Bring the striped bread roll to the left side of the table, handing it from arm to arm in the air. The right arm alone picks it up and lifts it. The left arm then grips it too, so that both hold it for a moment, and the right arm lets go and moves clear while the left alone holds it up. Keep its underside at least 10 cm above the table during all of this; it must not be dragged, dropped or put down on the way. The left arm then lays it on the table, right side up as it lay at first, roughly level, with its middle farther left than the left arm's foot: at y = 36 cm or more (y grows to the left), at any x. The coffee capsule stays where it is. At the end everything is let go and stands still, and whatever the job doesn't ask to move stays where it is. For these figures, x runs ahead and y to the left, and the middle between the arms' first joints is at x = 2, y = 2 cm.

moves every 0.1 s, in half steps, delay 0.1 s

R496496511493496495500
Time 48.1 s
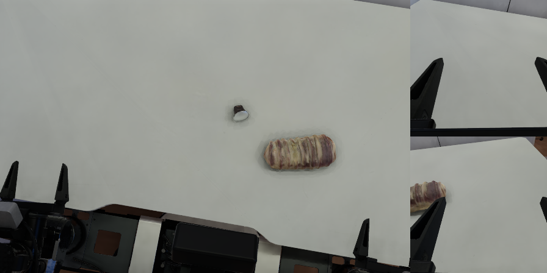C579 R591701247521505598597509479097 L422700276507505600599488494097

R493492523486494490500
R493492535475490484500
R494494541467488481500
R489494546463484481500
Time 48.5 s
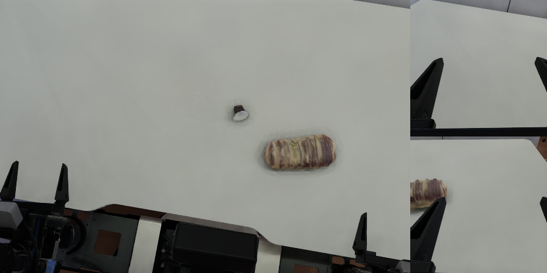C579 R589699251517511598599497484097 L422700276507505600599488494097

R487496547463482483500
R490500542465484483500
R488502540467482483500
R484506539467478483500
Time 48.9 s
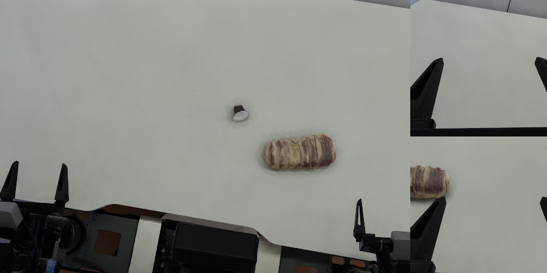C579 R587696259508529595598481497097 L422700276507505600599488494097

R483506537467476483500
R487508534467478485500
R489508532470478486500
R488512530472476486500
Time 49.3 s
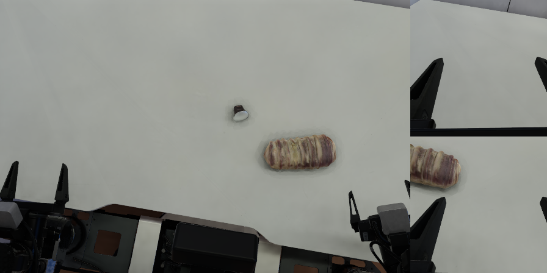C579 R583696265496546589593469520097 L422700276507505600599488494097

R488512530472476486500
R488514528472474488500
R484514527472472490500
R486518524472472492500
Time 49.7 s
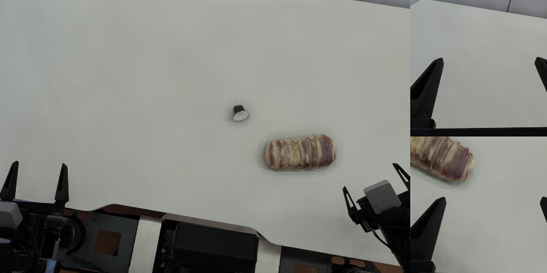C579 R580698270486561578583465543097 L422700276507505600599488494097

R483518523474470492500
R485518520475470494500
R483518521477470495500
R485520520477470497500
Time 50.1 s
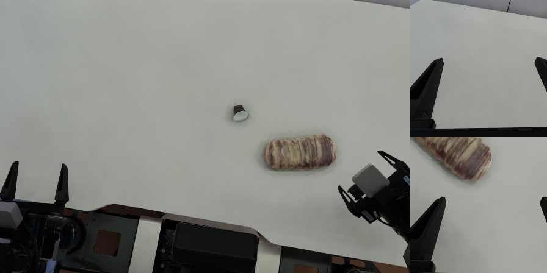C579 R576700274475573563569468565097 L422700276507505600599488494097

R483522519477468497500
R483522519478466499500
R480522517478466501500
R482522517478466503500
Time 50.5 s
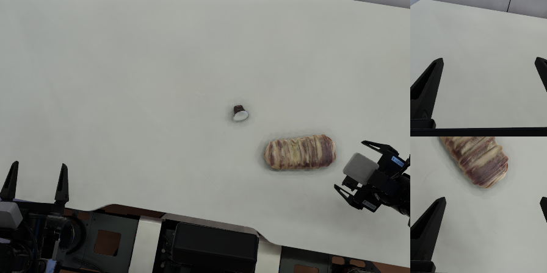C579 R572703277463581546549475583097 L422700276507505600599488494097

R480522517481466505500
R481524519481466509500
R481524519481466511500
R483524519482468513500
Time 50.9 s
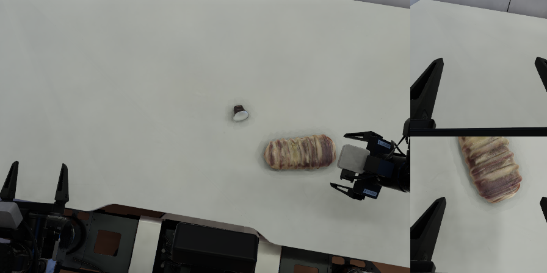C579 R568705279450583527526485595097 L422700276507505600599488494097

R481524521484468513500
R485524520486472512500
R485522519486476512500
R488520516488482512500
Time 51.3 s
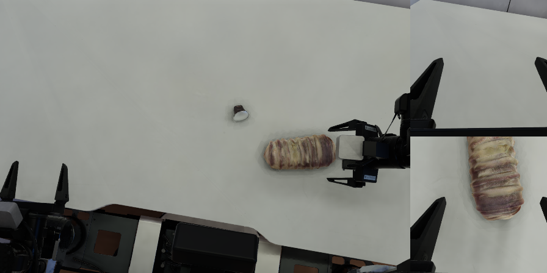C579 R564708282440580508505493600097 L422700276507505600599488494097

R490516514492486511500
R494514511493490509500
R493510509495490507500
R495508509495490507500
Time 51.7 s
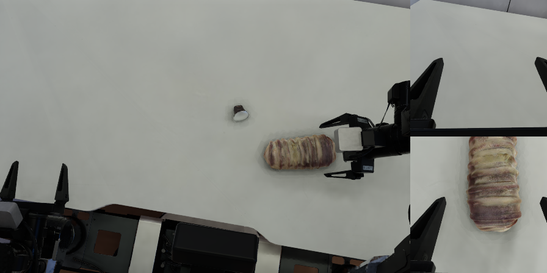C579 R562710285434575499495497600097 L422700276507505600599488494097

R493508509495492507500
R496510511495494507500
R495508509497492509500
R497506507497496505500
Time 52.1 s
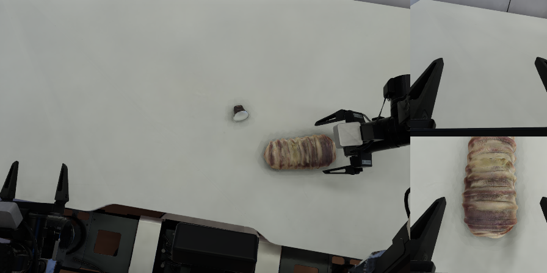C579 R561711286431572493489499599097 L422700276507505600599488494097

R500504502
hold
hold
hold
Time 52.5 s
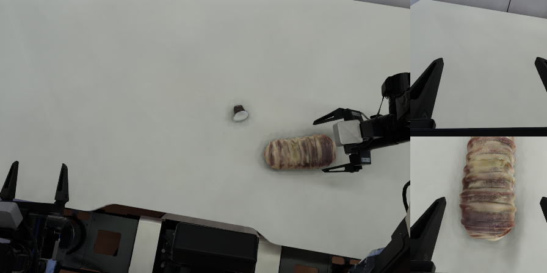C579 R561712287430571491487499599097 L422700276507505600599488494097

R500514498
R500532498
R499550496500502500500
R499560494
R501550494 L508490511497506505500
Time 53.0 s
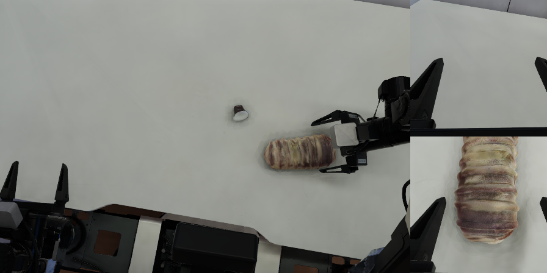C579 R561718287430571493488498599097 L422700276507505600599488494097

R499540494 L515480522493510509500
R500528498 L528474536488516512500
R499522496 L535466545486520516500
R500512498498502500460 L542468548483524519500
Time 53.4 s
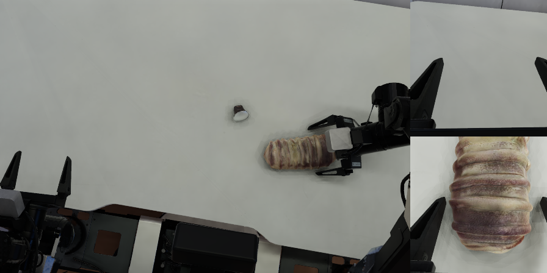C579 R561725287430571493488498599097 L425696281513510599599494487097

R499506496498502500460 L546470550482526517500
R500502498500500500460 L548472549484528517500
R500502498500500500460 L552476547485530519500
R500486498500500500460 L549478545485528519500
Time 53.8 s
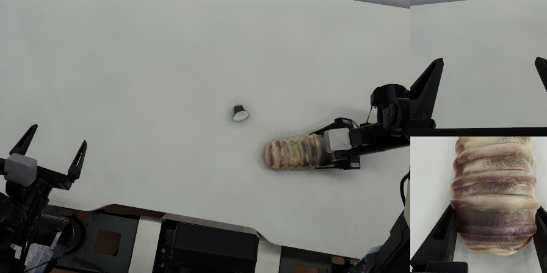C579 R561726287430571493489499599065 L434690290530523593595505468097

R500470498500500500460 L557480542485532519500
R498448502500504500460 L559484540486532516500
R499430506504506499490 L560488537486532516500
R495422507506506501490 L562490533486534516500
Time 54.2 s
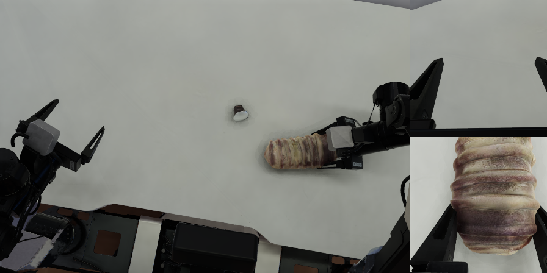C579 R561721286430571492490502599065 L445687298544536582585512449097

R491420507506508501490 L563490531486536516500
R485424508504510499490 L561492527488536514500
R481424509504508499490 L562492525490534512500
R469430511506508501490 L564494521490534512500
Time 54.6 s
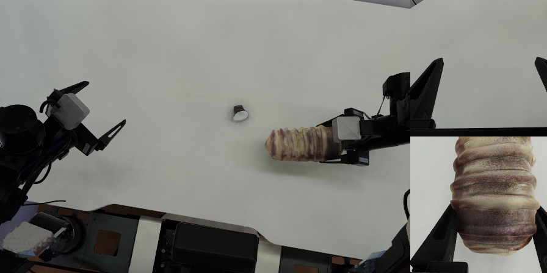C579 R559707288430571496497502600065 L457685303558548566568516428097

R460436514506508501490 L565494518490536512500
R448448516506506499490 L565494516490538512500
R438458519506506499490 L567494514489538510500
R433472522506504501490 L568494510489536508500
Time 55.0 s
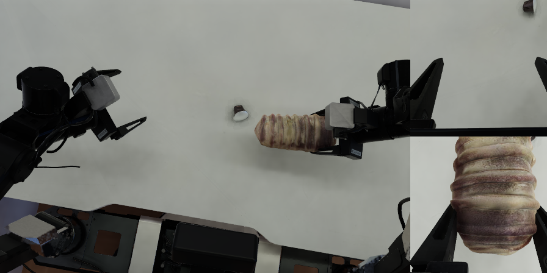C579 R551697291430571502506502600065 L469684306568558546546515413097

R428480521506504501490 L568494508489536508500
R430488521504504499490 L567494504491538505500
R430492519504502499490 L567494504490538503500
R438494518504502501490 L561496503490534503500
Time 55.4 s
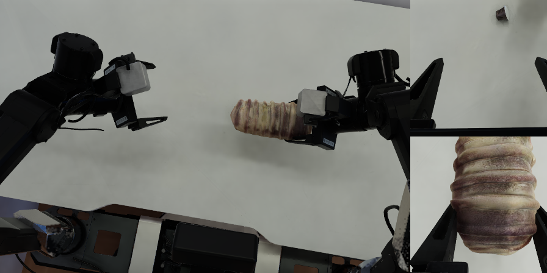C579 R539694296430571508512501599065 L482683307574563523521510403097

R444498515504502501490 L557496501492530501500
R455502511 L546496499494524501500
R461502508502500500490 L540496498494520501500
R469502509 L534496497494516499500
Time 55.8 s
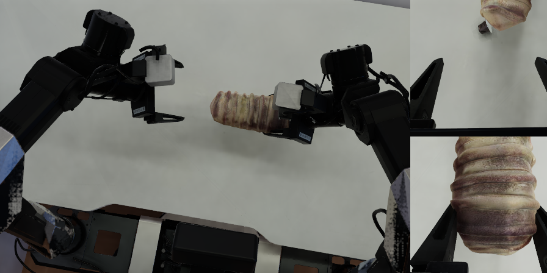C579 R530693299430571511515500599065 L492683307576565505502505400097

R473500508 L528496498496514499500
R479500507 L522498497498512500500
R481500509500502500490 L520496497498510500500
R485500508 L518498497498510498500
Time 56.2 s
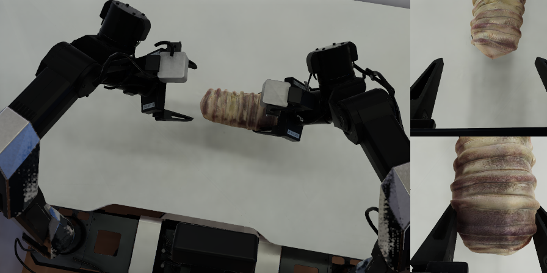C579 R526694300430571511516500599065 L496682306576565496493503400097

R485500506 L516498498498508498500
R487500506 L514500498498508500500
R487498506 L516498498498508500500
R487498506 L516498498498506498500
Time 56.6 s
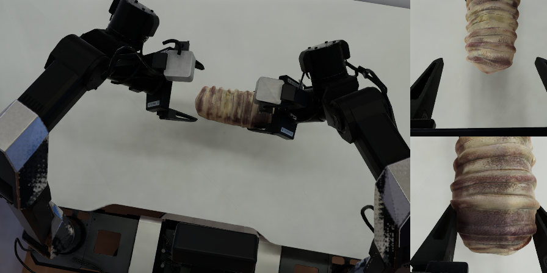C579 R523694301430571511516500599065 L499682306575565491488501401097

R487498506 L516498498498508498500
R490500503 L510498497
R496498503 L506500499
hold
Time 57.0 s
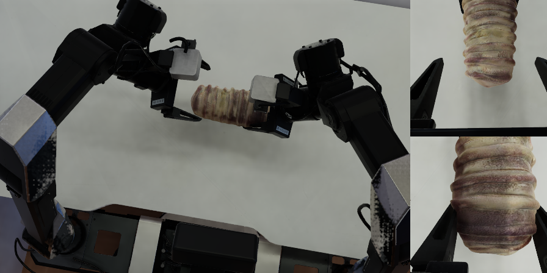C579 R521694302430571511516500599065 L501682306575565488484500401097

hold
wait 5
L506510497
L514522496498498500500
L517532493
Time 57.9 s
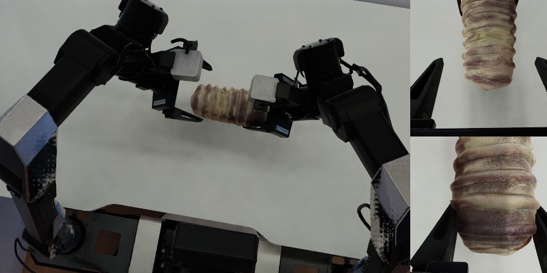C579 R521694302430571512516500599065 L502683306576564488484500401097

L515534492
L511530494
L507526495498498500500
L506522497
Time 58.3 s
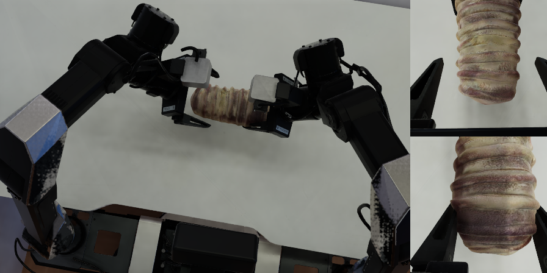C579 R521694302430571512516500599065 L506688304576564487484499401097

L504518497
L502514500
L502514500
L502514500
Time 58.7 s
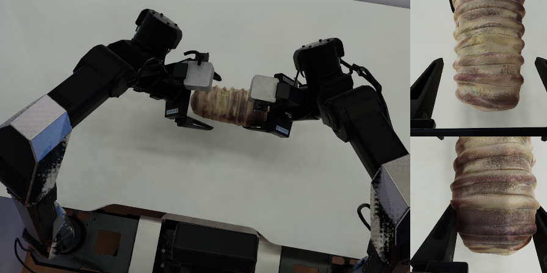C579 R521694302430571512516500599065 L507691304576563486484498401097

L502514500
L502514500
L500516500
L500512500500498502460
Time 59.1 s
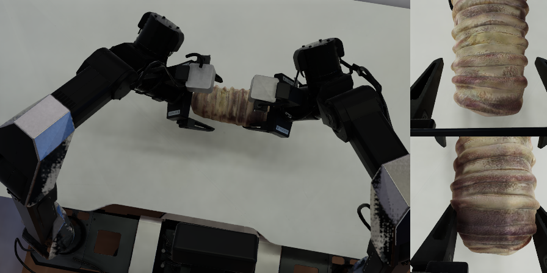C579 R521694302430571512516500599065 L507693304576563487484499401097

L498508500500498502460
L500504500500500500460
L498502498498500500460
L498502498498500502460
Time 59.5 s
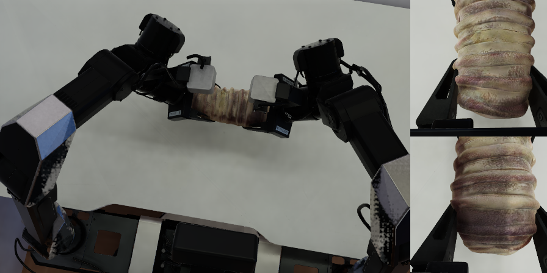C579 R521694302430571511516500599065 L507695304576564488485499401060

L498502498498500500460
L498502498498498500460
hold
hold
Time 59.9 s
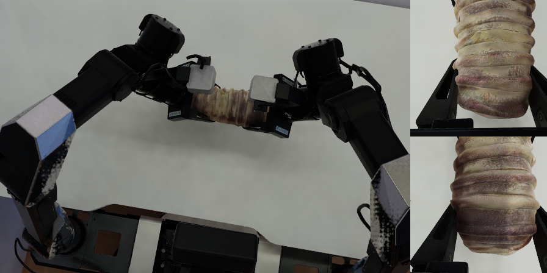C579 R521694301430571511516500599065 L507695304576564488485499401060

hold
hold
R500500500500500500532
R500500502500500500533
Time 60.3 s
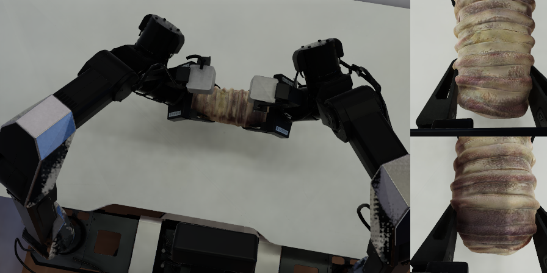C579 R521694302430571511516500599067 L507695304576564488485499401060

R510490499500500502526
R519482493500500500507
R539468488
R551452486
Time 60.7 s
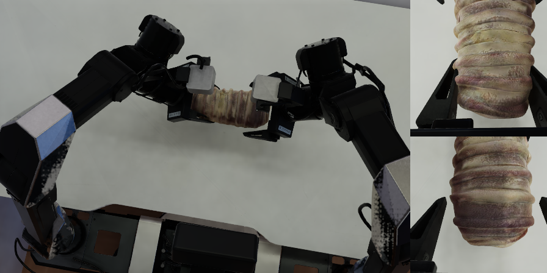C579 R523692301431571511515500599096 L507695304576564487485498401060

R556446483
R558446481
R555450477
R553452478
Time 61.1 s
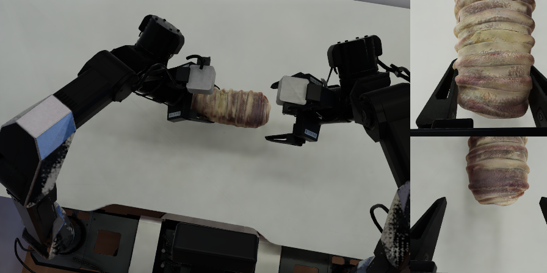C579 R533683297431571511515500599096 L507695304576564487485498401060

R544462481
R534470485
R521486491
R510494497
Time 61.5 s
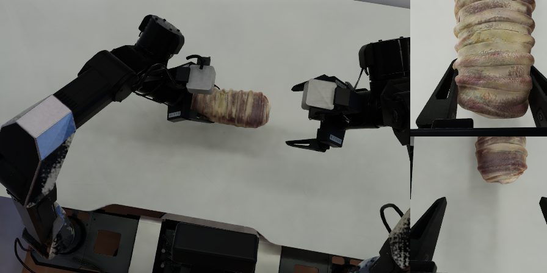C579 R540677294431571512516499599096 L507695304576564487485498401060

R503500495
R501500496
hold
hold
hold
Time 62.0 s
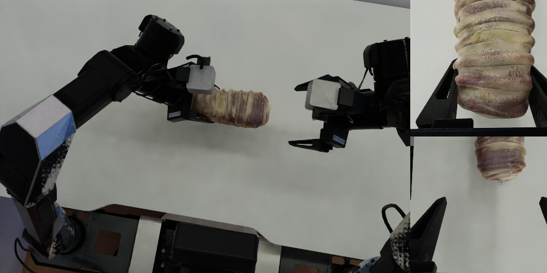C579 R540676294431571512516499599096 L507695304576564487485498401060

hold
hold
L483500505
L467500507
L445498512
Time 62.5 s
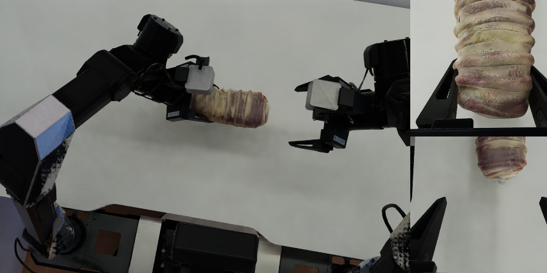C579 R540676294431571512516499599096 L506695304576564488484499401060

L434498516498494502490
L428500519498484502490
L428500517498480500490
L425500515498480500490
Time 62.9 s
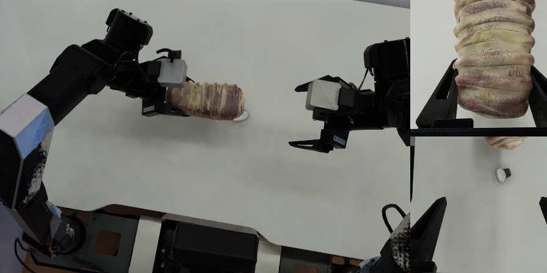C579 R540676294431571512516499599096 L493695307576565492490499400060

L426500519500478500490
L426502517500476500490
L426502517500474500490
L426502517500474500490
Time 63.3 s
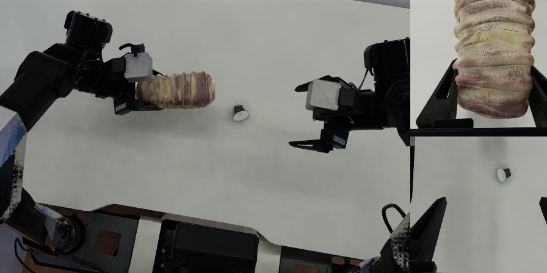C579 R540676294431571512516499599096 L479695311576565504506499400060

L426504517500474500490
L428506517498472500490
L428508517498472500490
L426510517500472500490
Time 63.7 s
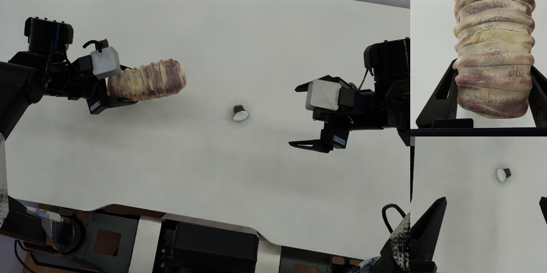C579 R540676294431571512516499599096 L465696315574565517523499403060

L426510517500472500490
L428512517498472500490
L428516517500472500490
L428520517500472500490
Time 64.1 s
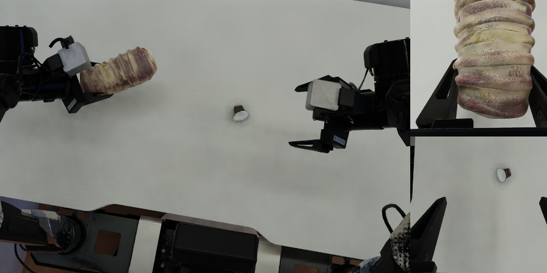C579 R540676294431571512516499599096 L451698318569566531541500409060

L429522515498472500490
L431526514498474500490
L431532514500474500490
L435540514498476500490
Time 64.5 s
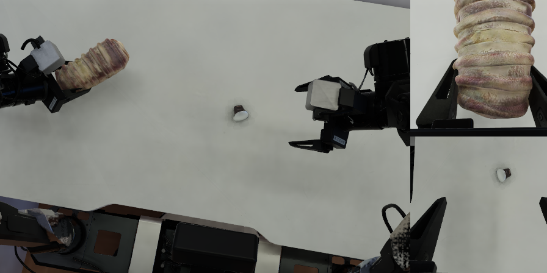C579 R540676294431571512516499599096 L437702322562566543557501418060

L439546511498476500490
L443554511498478498490
L449558508498480498490
L458562506496486499490
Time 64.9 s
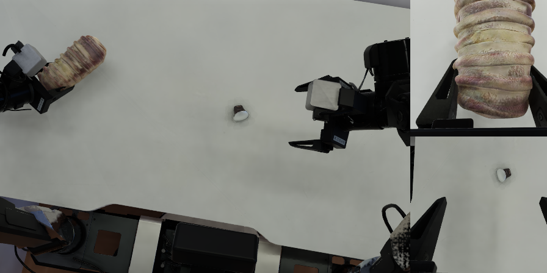C579 R540676294431571512516499599096 L426710325554565553568502427060

L468564503496492499490
L478558501
L486550500
L492538499
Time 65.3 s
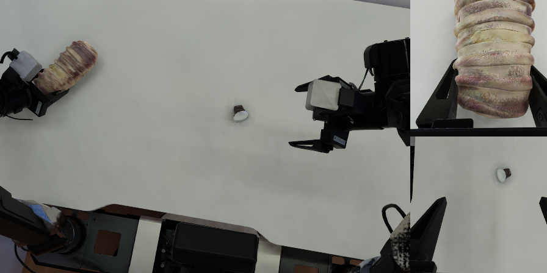C579 R540676294431571512516499599096 L420721326552566555572501431060

L496528499
L498520498
L500514498
L500510498
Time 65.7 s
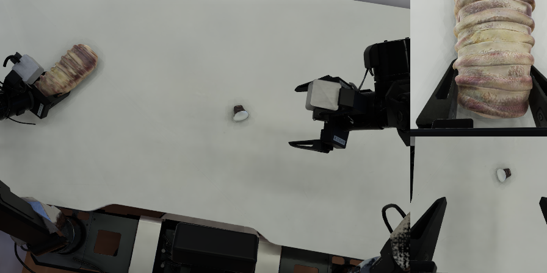C579 R540676294431571512516499599096 L419725326552566555572501431060

L500506498
L500502498500500500538
L500502498500500500538
L497490494498500500531
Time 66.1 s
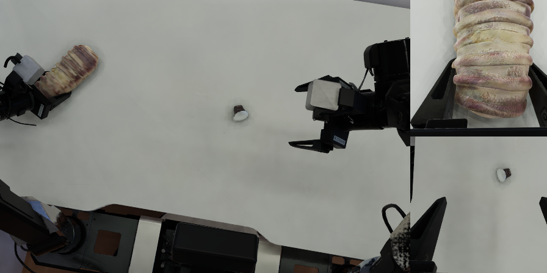C579 R540676294431571512516499599096 L419726326552566555572501431075

L495478493498500500512
L486450488
L477428483
L470418478
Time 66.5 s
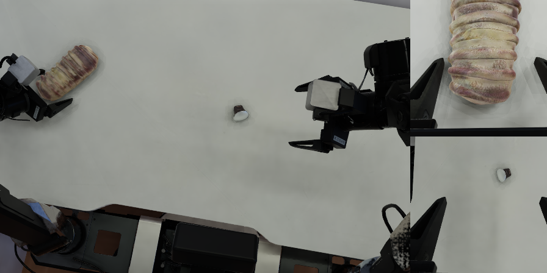C579 R540676294431571512516499599096 L418721323553567553572498430096

L466420477
L471440482
L478458489
L489478494
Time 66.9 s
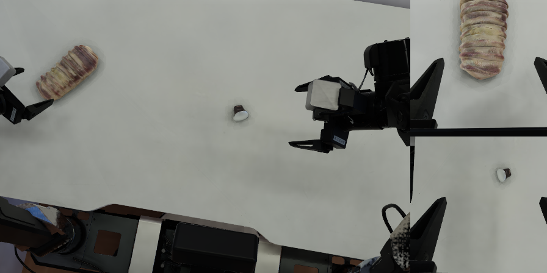C579 R540676294431571512516499599096 L413708319552566554572500430096

L496490499
hold
hold
hold
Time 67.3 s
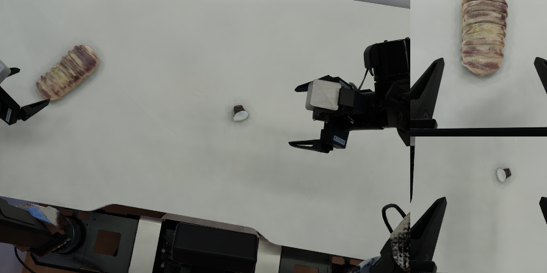C579 R540676294431571512516499599096 L412707318552566554572500431096

hold
hold
hold
hold
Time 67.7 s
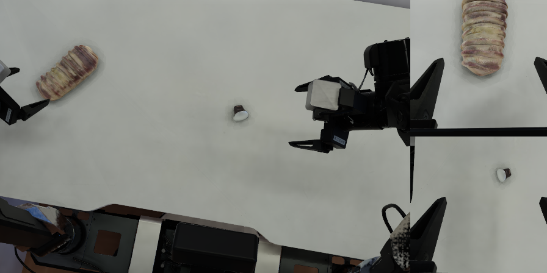C579 R540676294431571512516499599096 L412706318552566554572500431096

hold
hold
hold
hold
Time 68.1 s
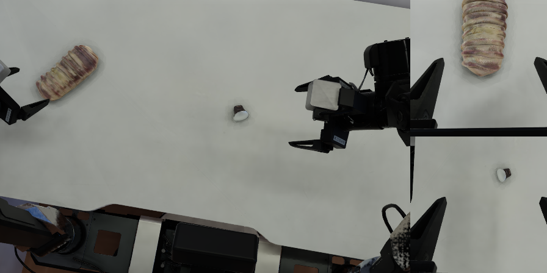C579 R540676294431571512516499599096 L412706318552566554572500431096

hold
hold
hold
hold
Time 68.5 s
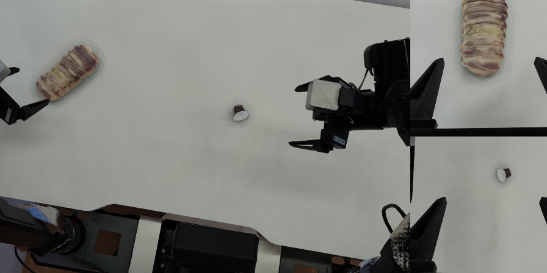C579 R540676294431571512516499599096 L412706318552566554572500431096

done
